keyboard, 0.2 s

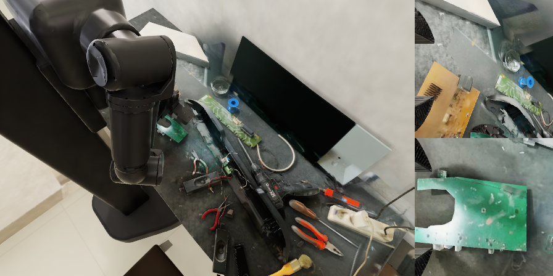R -199 939 567, -21 98 6, -57 -7 -82, 94. L -299 785 837, 67 71 -22, -31 0 -95, 68. Camera 957, 0 89 46, 100 0 0

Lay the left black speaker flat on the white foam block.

R> d3 r16 s3 i2 x3
